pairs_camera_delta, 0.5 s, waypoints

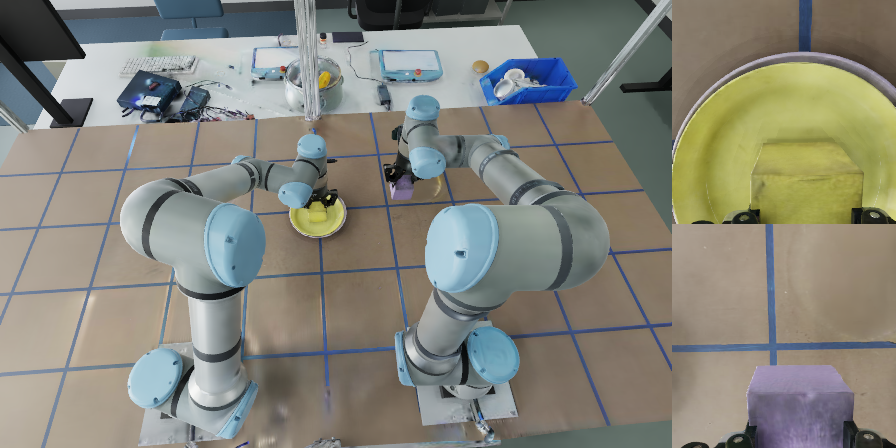R 208 -123 1088, 0 50 87, 100 -6 4, 51. L -63 -49 1171, 0 51 86, 100 -7 4, 51. Camera 1038, 0 -50 -87

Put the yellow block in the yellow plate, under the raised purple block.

R: position x=-8 y=+2 z=+0 grip=-40 | L: position x=-28 y=-43 z=-78 rotation rx=+0.5 ry=+0.0 rz=+0.1 grip=+36
